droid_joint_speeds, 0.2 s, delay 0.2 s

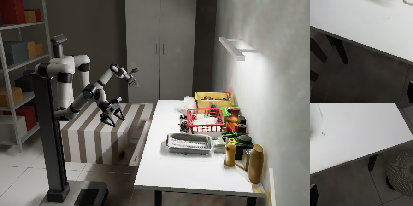R joints 1 18 39 -132 45 88 19, 501 -427 248, 68 -27 -68, -37 -93 0, 89. L joints 6 7 27 -143 31 89 19, 503 344 230, 70 24 -67, 33 -95 0, 89. Torso joints 703. Base. Camera 788 -1802 866, -6 94 -34, 100 6 0

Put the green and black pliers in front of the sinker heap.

[0.00, 0.00, 0.00, 0.00, 0.00, 0.00, 0.00, 0.01, 0.00, 0.00, 0.00, 0.00, 0.00, 0.00, 0.00, 0.01, 0.000, 0.043, -0.024, 0.05]
